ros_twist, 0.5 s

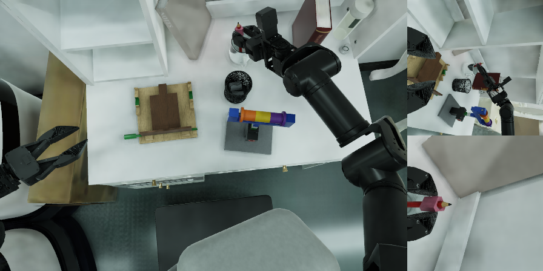R 724 -134 117, 75 31 -59, 39 -92 1, 25. L 385 343 265, 51 -80 -30, -84 -54 1, 36. Camera 201 41 1003, 20 -2 -98, -10 -99 0

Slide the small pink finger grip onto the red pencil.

right_twist: {linear: {x: 0.002, y: 0.000, z: 0.004}, angular: {x: 0.00, y: 0.00, z: 0.00}}
right_gripper: {position: 0.047}
left_twist: {linear: {x: 0.005, y: -0.017, z: -0.015}, angular: {x: 0.05, y: 0.01, z: -0.07}}
left_gripper: {position: 0.036}
